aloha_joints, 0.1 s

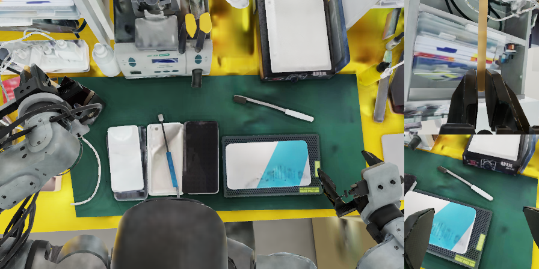R joints 11 -37 -68 -49 15 74 83, 171 -277 183, 74 32 -59, 38 -93 -4, 82. L joints -118 101 -84 -41 36 1 -86, 295 243 275, 72 44 -53, -56 82 -8, 8. Camera 134 -5 854, 12 -3 -99, 3 -100 3
[-2.053, 1.767, -1.469, -0.720, 0.634, 0.022, -1.497, 0.09, 0.189, -0.641, -1.190, -0.862, 0.266, 1.292, 1.455, 1.00]

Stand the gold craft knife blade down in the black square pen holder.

[-2.042, 1.771, -1.480, -0.714, 0.661, 0.014, -1.501, 0.00, 0.189, -0.641, -1.190, -0.862, 0.266, 1.292, 1.455, 1.00]
